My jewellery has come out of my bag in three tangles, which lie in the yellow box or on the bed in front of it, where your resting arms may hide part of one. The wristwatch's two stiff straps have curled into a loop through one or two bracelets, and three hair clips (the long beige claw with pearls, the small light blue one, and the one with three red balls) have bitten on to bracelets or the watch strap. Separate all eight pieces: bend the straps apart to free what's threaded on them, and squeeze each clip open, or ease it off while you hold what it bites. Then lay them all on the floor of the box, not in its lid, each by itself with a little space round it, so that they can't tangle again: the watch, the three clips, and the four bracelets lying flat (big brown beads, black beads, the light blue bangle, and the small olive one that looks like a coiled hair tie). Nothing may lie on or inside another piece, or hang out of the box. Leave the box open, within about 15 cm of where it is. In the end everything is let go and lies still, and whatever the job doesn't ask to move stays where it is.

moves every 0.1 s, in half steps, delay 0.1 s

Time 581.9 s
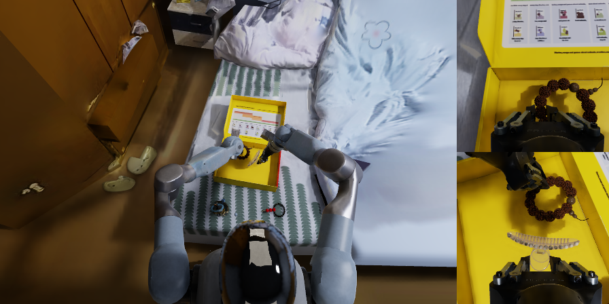C560 R536803411470595502546513588031e588682337 L505808429509588547597503474019e438712338

R502514502 L500522496
R502506502500500498514 L500512498500500502514e508488505
R502504500500500498513 L500508498500500500513e506486506
R504502502500500500510 L498502500500502502511
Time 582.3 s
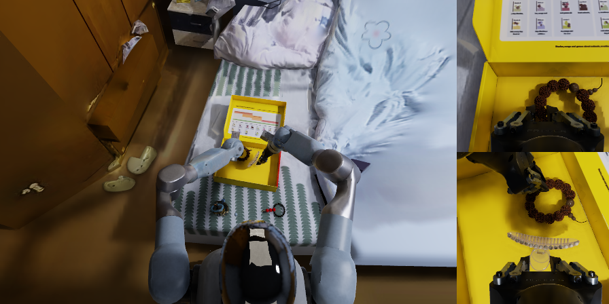C560 R535805411470595502546513588035e587683337 L505812428509588547597503475023e439713338

R504502502 L498500500500500502505
R504502502
R504502500
R504502500
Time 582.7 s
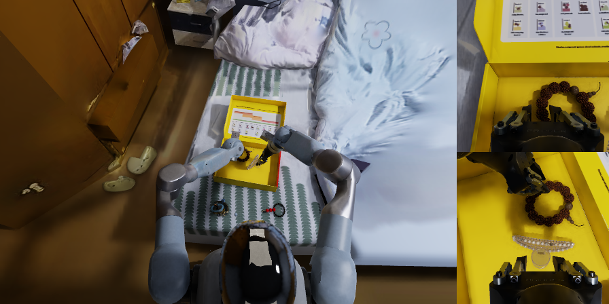C560 R535805411470595502546513588042e587683337 L504812429509588547597504475029e439712339

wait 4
R502490500 L500490498
R504480500 L500478494
R508452499502506500500 L501450486498502494500
R510434499502512500500 L501428482493502490500
R497416482506524502477 L494400470489502485500e438434497
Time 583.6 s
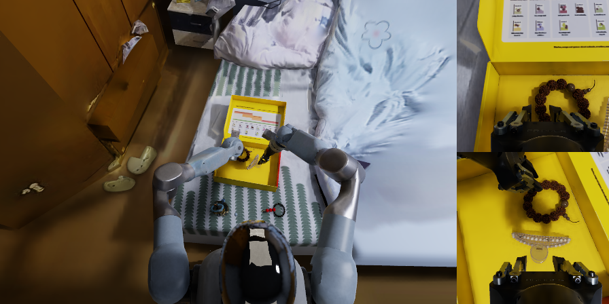C560 R538800411471596503549512586042e591679335 L504806426510589545597502474029e435708338

R481412461508534503477 L495386458487502481500e427424491
R448444418506528504483e553436460 L469412432487504481493
R420480392504520504495e526454474 L459450401484504479493
R415500376502516502500 L447486380482504479494
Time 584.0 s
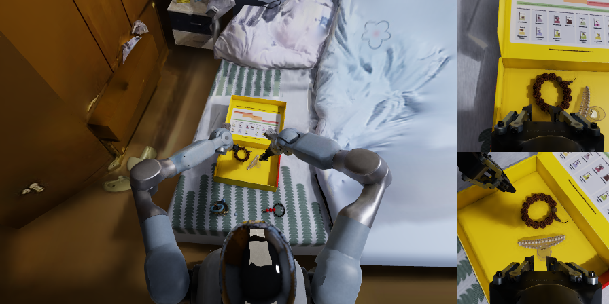C560 R535787403473595517569507572020e602668328 L499788415522591535596486475027e419697334

R423500381502520502500 L449492379485506481500
R419496384502520504500 L449498377485504481500e402476427
R419496384504520504500e483494509 L449500375482504479500e410474422
R421498383504520502500e471504518 L443498378483504481500
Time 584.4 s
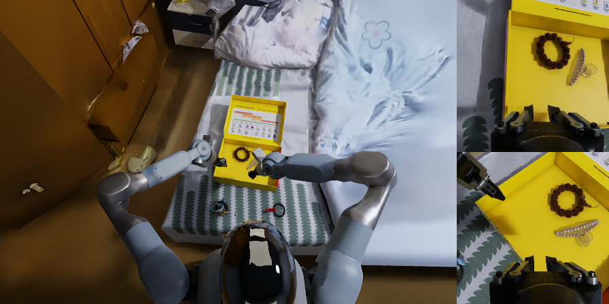C560 R521787382475594524581506559019e603666327 L488787391536590524592469475024e397695320

R421498381502518502500 L443498380483502483500
R423508385502520502500 L447516380485502481500
R428520389504522502500 L449532381483504481500
R439534404502518502500e441576536 L454550395483504485500e468472448
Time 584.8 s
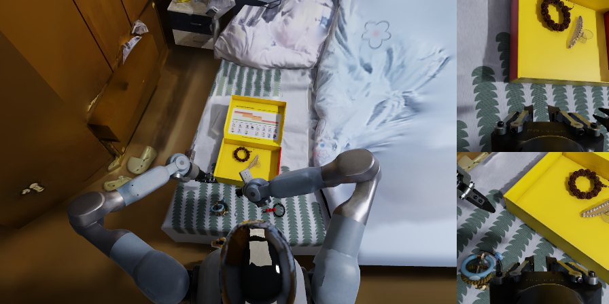C560 R509787363480593531589504546019e596668331 L477786372547587515587456478024e383692304

R450542417500516502500e448592530 L460554419487502489500
R461540439502514502500 L471552438489500491500
R466534448502510502500 L476548448491500491500
R479522465500508502500e478554506 L483534465494500494500
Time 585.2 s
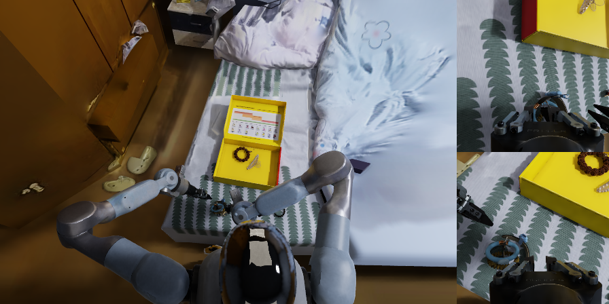C560 R498796346484591537595504532019e584684338 L469797353557582505581445481024e378690295

R488516477e494550500 L484524477496498496500e500486504
R491506489 L495510490e503482508
R494500498 L492504499
R496498502
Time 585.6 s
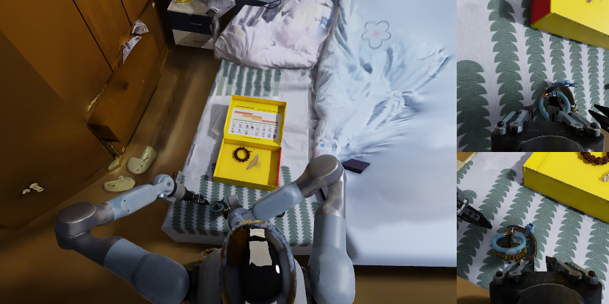C560 R497799342485592537595504530019e581691339 L467802349559581503580442483024e377689294

R496498500
R496498500
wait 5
R494516506495502510500 L514518495504508500500
R491528511491502517500 L525534492508512501500
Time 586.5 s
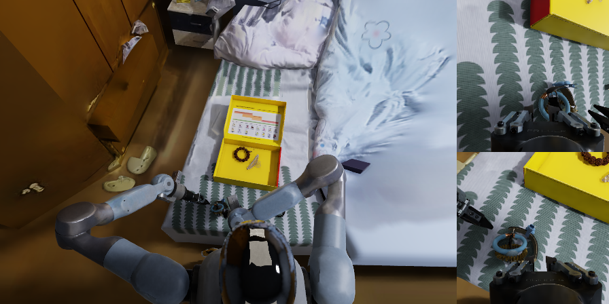C560 R496798342484591537595504530019e581691339 L467801349559581503580442482024e377689294

R503530514491502513500 L527534486504510500500
R501528510493500511500e539536483 L521528488e518496533
R499528510495500508500e533538484 L514526497e519490535
R498526506494502506500 L510522497
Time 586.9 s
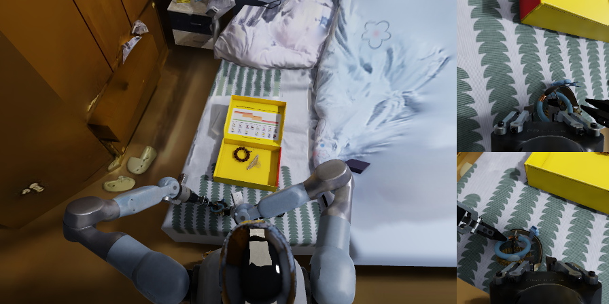C560 R494804345474591532594517529019e589697336 L472808348559580502578443475024e380690300

R497514508498502504500 L506514500
R499512508 L500512494
R498512506 L495510492e509486513
R498514504 L495510492e511482517
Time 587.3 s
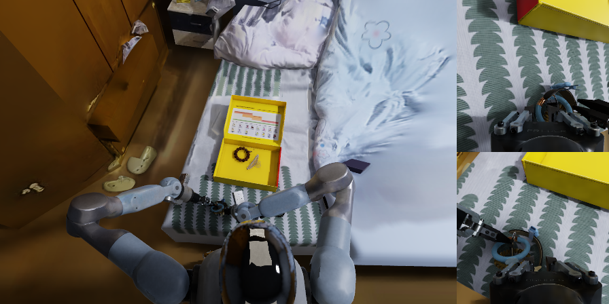C560 R493807346471591531594520528019e591700334 L474809349560580503578442475023e382690303

R498516504e504518496 L493510490
R498518504e504522494 L493510490
R500510502498500500482 L493510490498500504477
R502504502500500500482 L493510490498500504477e505492508
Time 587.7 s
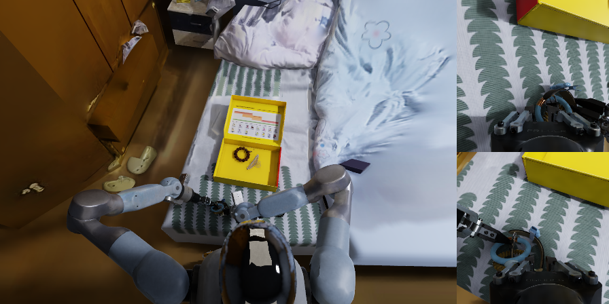C560 R493810347471591530594520529015e591703334 L474809349560580503578443475019e384687305

R502500502500500500490 L497506492498500500486e505492508
L496504494498500500491
L496504494498500502491
L498504494500500502491
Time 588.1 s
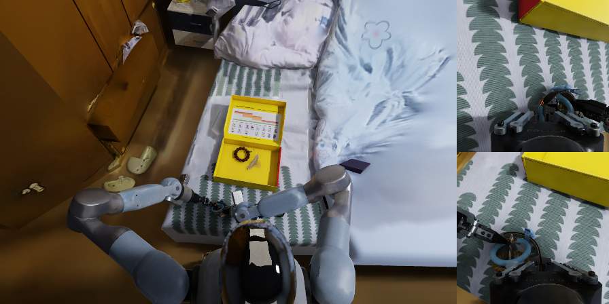C560 R493810347471591530594520529003e591704334 L474809349560580503578443475010e384687306

L498504496
L498504496
L498504496
L498504496
L498504496
L498504496
L498504496
L498504496
L498504496
L496504496
L496504496
L498504496
L498504496
L482504495
L466502495
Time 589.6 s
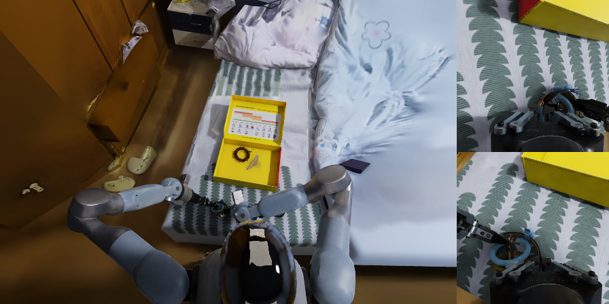C560 R493810347471591530594520529003e591703334 L473809349560580503578443475010e384686306

L454502503
L451502518e500482500
L452502526e505478508
L452502530
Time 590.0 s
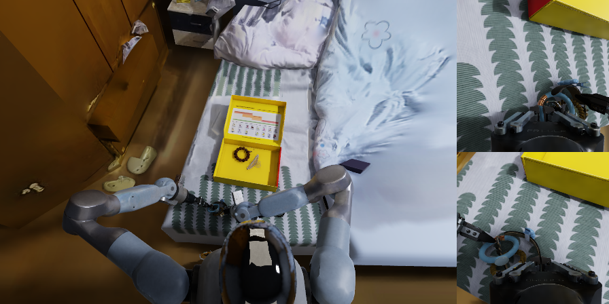C560 R493810347471591530594520529003e591704334 L467809348560580502577442475009e383685304

L452502530
Re508510495 L452502532
Re508512495 L450500534e509480511
R506504496 L446500536e513476517
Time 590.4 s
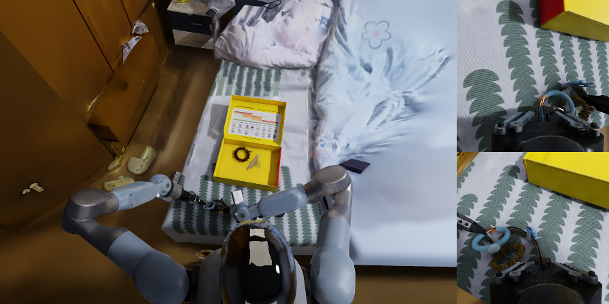C560 R492810348470590531593521529003e591704334 L462808351561579500577441475008e383683305

R508504495 L453504538505498508493
R512508493 L458494535505496508493
R506506494 L474482524504498504493
R508506493 L480478524506498504493e504468502
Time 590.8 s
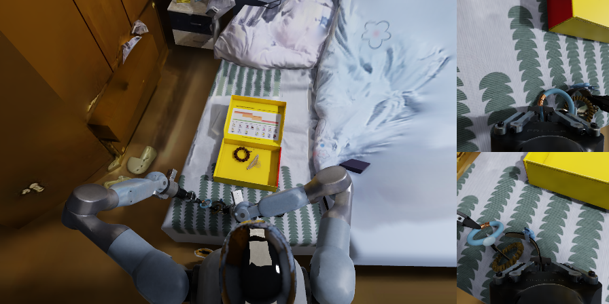C560 R492810348470590531593521529004e592705333 L458808353560580499577441475008e385680307

R508506493 L485478519504496502493e511464507
R500500496 L503474510
L505476508
L507476508
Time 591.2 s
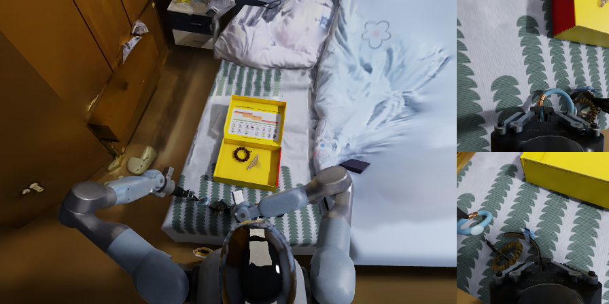C560 R493810348471591531594520528003e592705333 L453805355558581502579444476008e386674307

L505478508e515468511
L505482508e522464520
Re506510496 L502488506
Re506510496 L504492506
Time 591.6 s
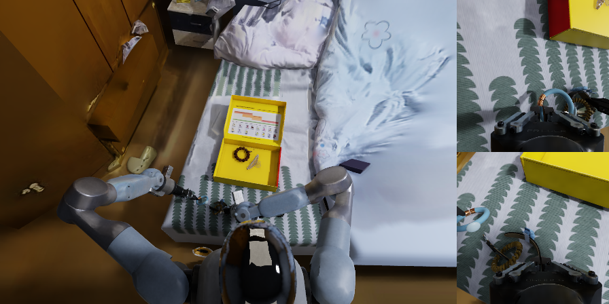C560 R493810347471591531594520529003e592705333 L453802356558581502579444476008e388670308

L509492507
L511492507
L509492507
L504494504
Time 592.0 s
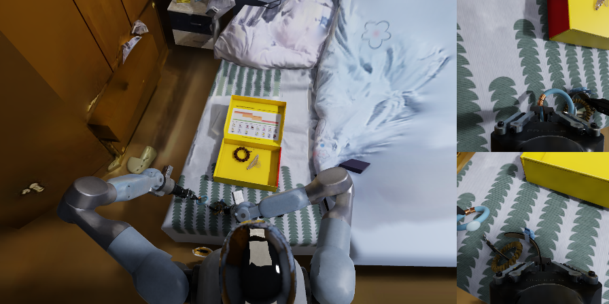C560 R493810347471591530594520528003e593706333 L454802356559581502579444476008e388670309

L502498504
hold
hold
hold
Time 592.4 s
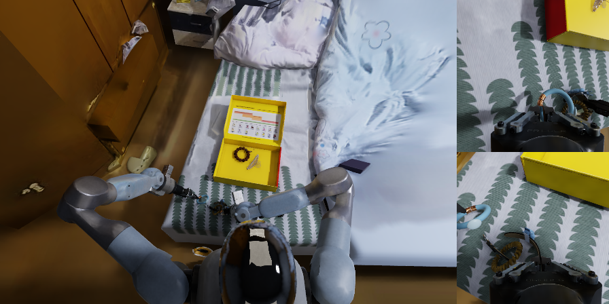C560 R493810347471591530594520528003e593706333 L454801356559581502579443475008e388670309

hold
L506490504
L515480509
L534458520502502500493
L548442527e534448522
L575434541504506502493e555442540
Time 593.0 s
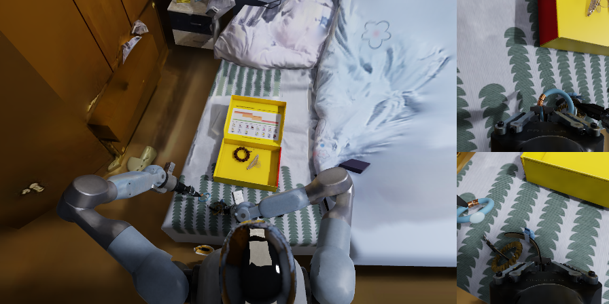C560 R493810347471591530594520528003e593706333 L459796359559581503579443476008e390667310

L590438550506508504493
L606462556508510501493
L613484560510512501493
L615500564510512503493e593502571
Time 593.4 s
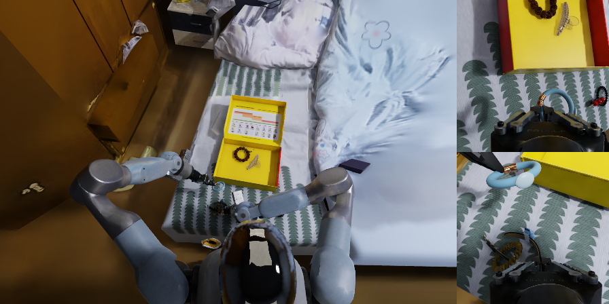C560 R493810347471591530594520528003e593706333 L478786370559581503578445469008e403659320

L615502566508512503493e597506567
L609502566508512503493
L605502564510510503493
L592516557510510503493
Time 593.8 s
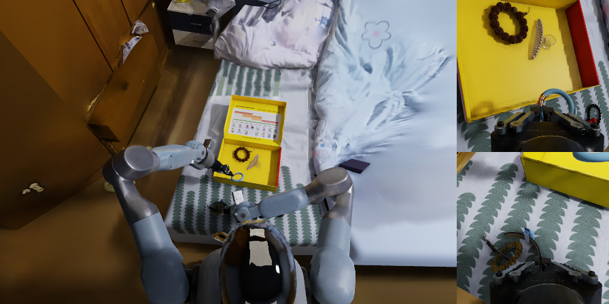C560 R493810347471591530594520528003e593706333 L499786381558582503576448461008e419660331

L584528550510510501493
L549554533510510503493
L521572516512512503493
L502574504510510503493
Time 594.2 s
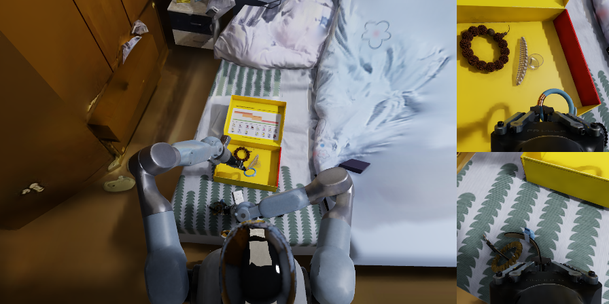C560 R493810347471591530594520528003e593706333 L516791390557582505573453451008e434667339

L496568498506508504493
L496552500504506502493e496546506
L496542500e492542503
L498526502
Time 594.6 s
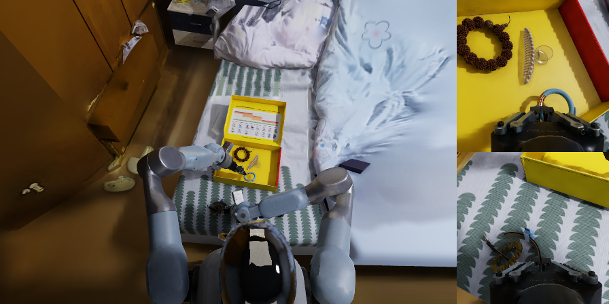C560 R493810347471591530594520528003e593706333 L516805390556583506570457443008e437677341

L496518502
L498508504502500500514
L500504500500502500513
L500500500500502502510
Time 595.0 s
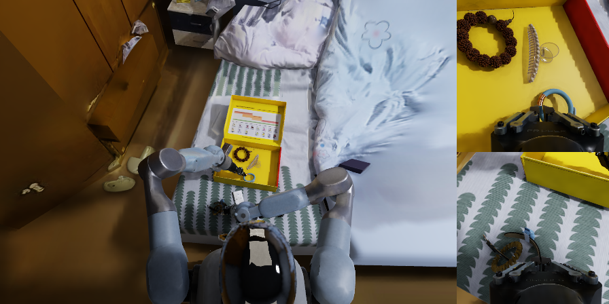C560 R493810347471591530594520528003e593706333 L516808390556583507570457443012e436681341

hold
hold
hold
hold
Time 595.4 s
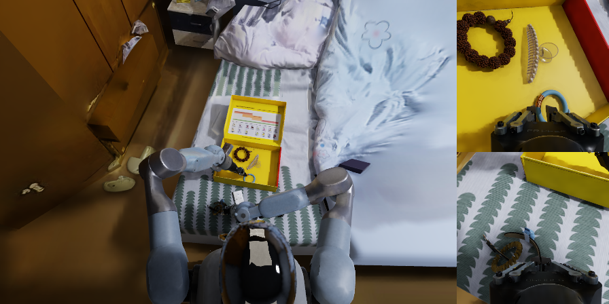C560 R493810347471591530594520528003e593706333 L516808391556583507570457443017e437681342

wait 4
L496490498
L492480499
L482454501504506500500
L476436502506514500500
L468414494512528499500
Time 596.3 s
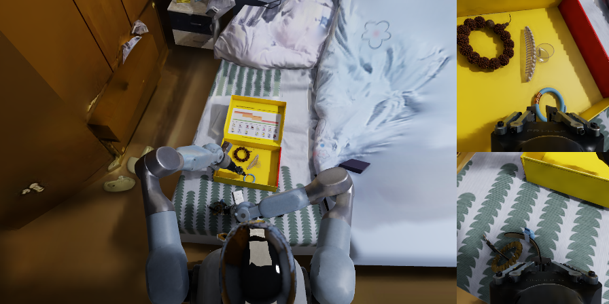C560 R493810347471591530594520528003e593706333 L514802390555583506568459439017e434675340

L459404485518538501500e456428471
L447430458520542503500e445436464
L445460430518544501500
L438486398516546501500
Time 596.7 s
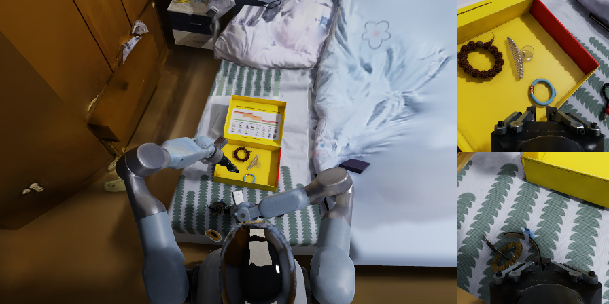C560 R493810347471591530594520528003e593706333 L504788384555584501548469418017e425662334

L434496395518546501500
L434498389516546501500
L434498389516546503500e428478447
L436502392518544503500e428486445
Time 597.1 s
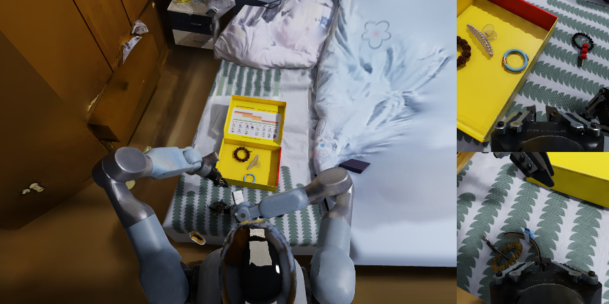C560 R493810347471591530594520528003e593706333 L489787364552585494517483403017e415654326

L444506398518544499500
L449518411514540499500
L451530427512534501500
L462534445510526501500
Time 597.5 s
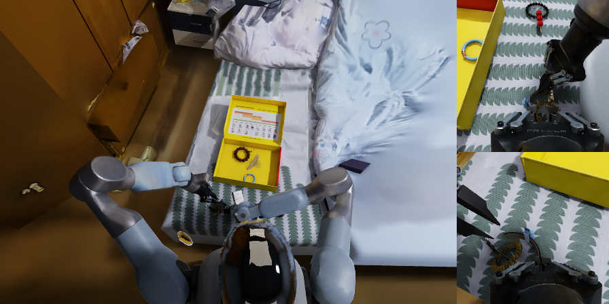C560 R493810347471591530594520528003e593706333 L476790346548587490485496401017e404652317

L471530456506520500500e477518490
L480522469504514500500e479516491
L486516479502508500500
L497508488
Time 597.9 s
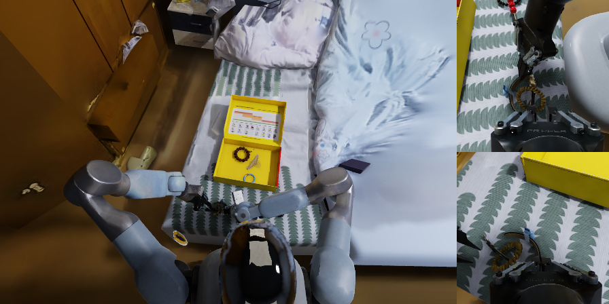C560 R493810347471591530594520528003e593706333 L470796339546588488472502404017e401654316

L500504494
L500502496
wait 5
L508518495496504500500
L512532493492506503500
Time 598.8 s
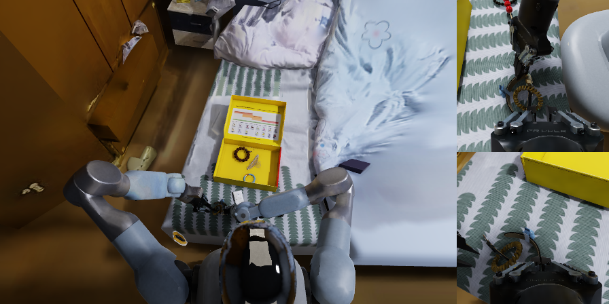C560 R493810347471591530594520528003e593706333 L470797337546588487471501404017e401655316

L512536495492506503500
L512528499494506502500
L506518500
L508514503
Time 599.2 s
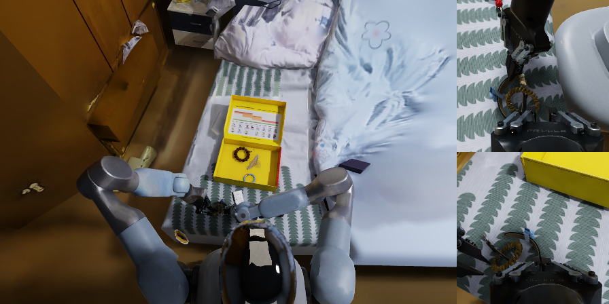C560 R493810347471591530594520528003e593706333 L472803336544588481467496406017e405659322

L506514502
L508514501
L506512502
L506512504
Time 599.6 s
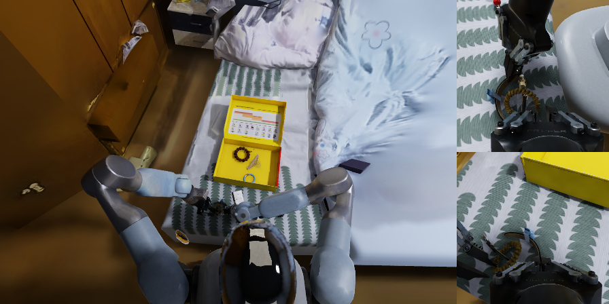C560 R493810347471591530594520528003e593706333 L473806335544588480466496406017e406661324

L506514504
L504508504500500500482
L502502504500500500482
L502500504500500500489
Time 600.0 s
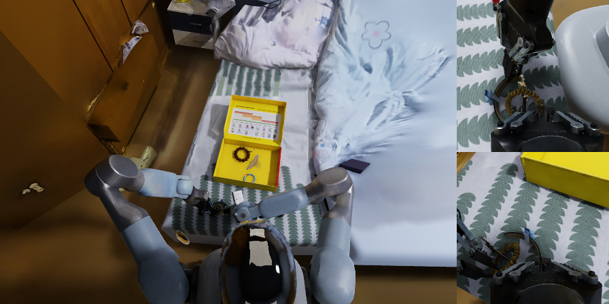C560 R493810347471591530594520528003e593706333 L474808335544588480466496406012e407663325

L502500504500500500492
L500500504500500500492
L500500502500500500492
hold
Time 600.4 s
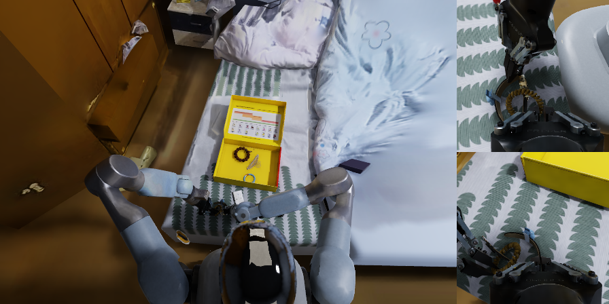C560 R493810347471591530594520528003e593706333 L474808335544587480466496406009e407663325

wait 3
L487498491
L475498482
L465498491
L462498505
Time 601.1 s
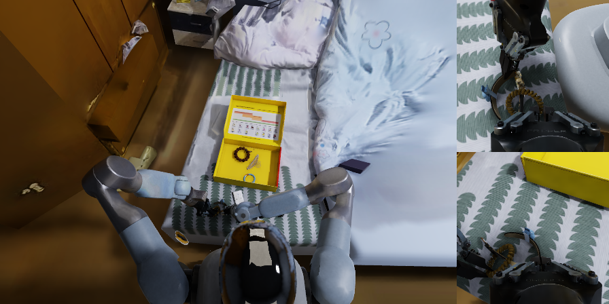C560 R493810347471591530594520529003e593706333 L472807334544588480466496406009e406663324

L459496517
L457496521
L459496521
L459498521
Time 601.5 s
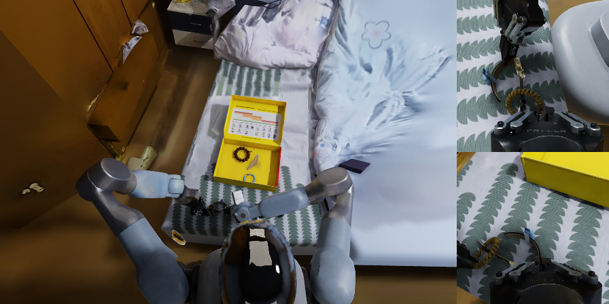C560 R493810347471591530594520529003e593706333 L465807335544587479466495406009e403662321

L459498521e477504482
L457498521e474504480
L458498523
L459496521
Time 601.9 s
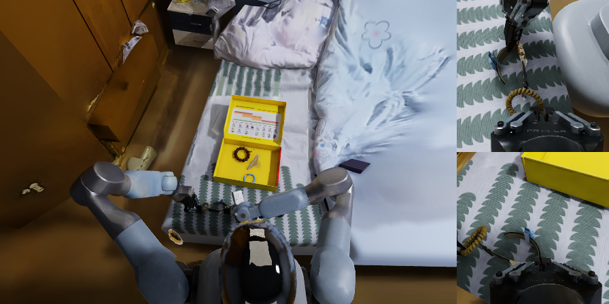C560 R493810347471591530594520529003e593706333 L457806339544587479466495406009e399662318

L473498512
Re504510496 L486488507
Re506510496 L494478502
L496474502
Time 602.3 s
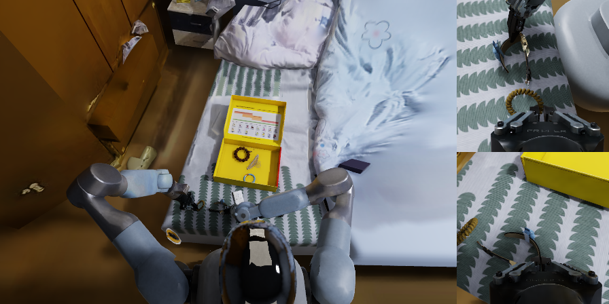C560 R493810347471591530594520529003e593707332 L452805341544588480466495406009e398662316

L498480498
L498484498
L498484498
L498484498
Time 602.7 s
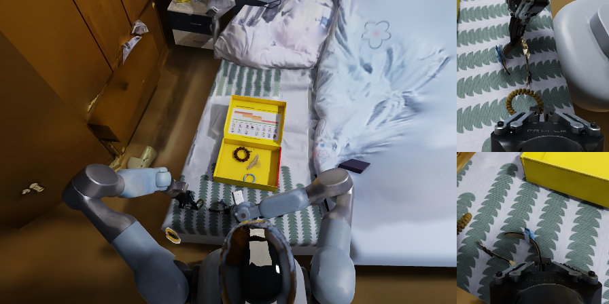C560 R493810347471591530594520528003e593707332 L452801342544587480466495406009e397659314

L498484498
L498490498
L498496498e489502491
L498498496e491504491
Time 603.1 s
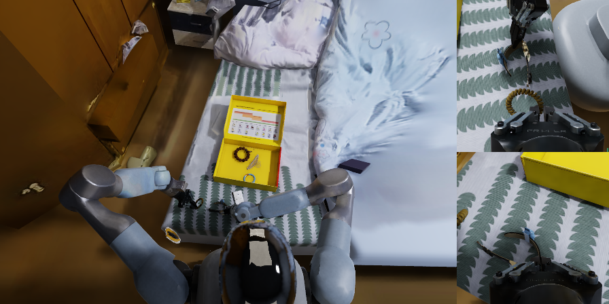C560 R493810347471591530594520529003e593707332 L451799342544588480466496406009e396657313

hold
hold
hold
hold
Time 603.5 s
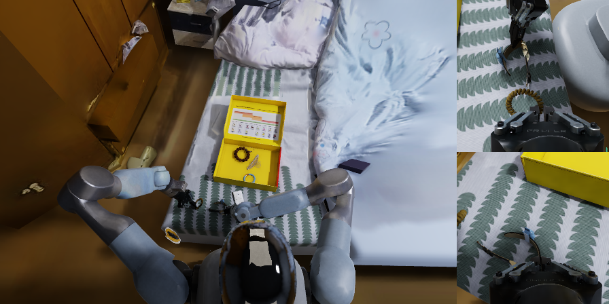C560 R493810347471591530594520529003e593707332 L451799342544587480466495406009e395658312

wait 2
L505492508502500502492
L509484515502500504492
L520466533503502508492
L529454546505504512492
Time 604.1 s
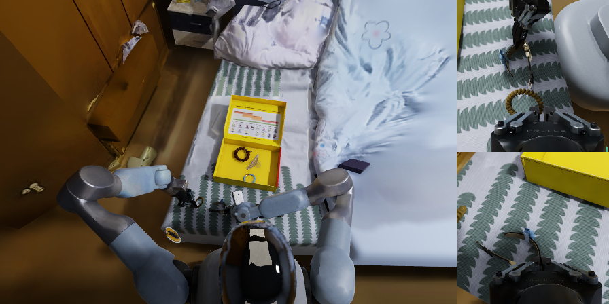C560 R493810347471591530594520529003e593707332 L452796343542589481467495406009e397656313

L545450573507506516492
L555454588507506518492
L562472608509506519492e576494557
L562492612510506521492e581514562
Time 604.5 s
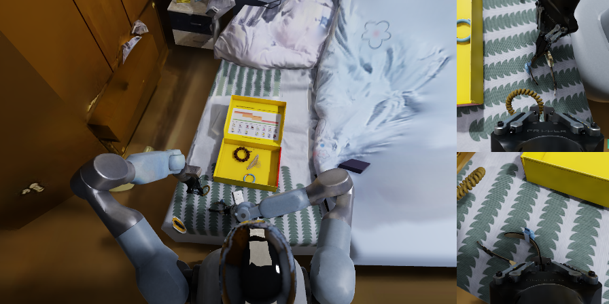C560 R493810347471591530594520529003e593707332 L461787358530594483464495407009e409650320

L568502611509506519492
L568502611509504517492
L562502608509504517492
L558502604507504518492
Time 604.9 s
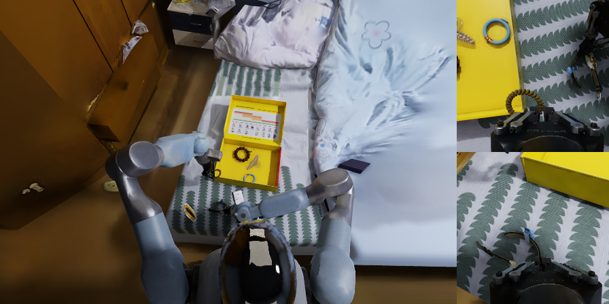C560 R493810347471591530594520529003e593707332 L473787377518598487462495408009e425653331

L549522589507504518492e575560543
L540544575509502519492e563574537
L527566538505502514492
L517572515505504510492
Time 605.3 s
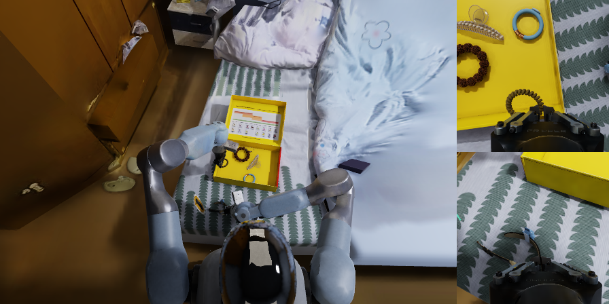C560 R493810347471591530594520529003e593707332 L482790394503600493460494408009e442663339

L500566504505502510492
L498560498503500510492e501558510
L500548500e486558507
L508540495
